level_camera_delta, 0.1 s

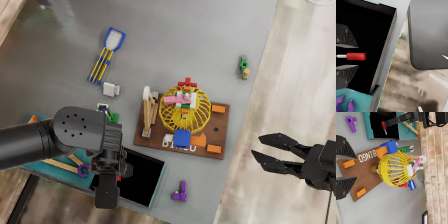R 224 832 202, -70 57 43, 53 0 85, 34. L -140 963 165, 0 100 0, -100 0 5, 34. Camera 1013, 0 94 33, 100 0 0

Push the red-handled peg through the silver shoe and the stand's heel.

R500500500500500500501 L500507499500500500501
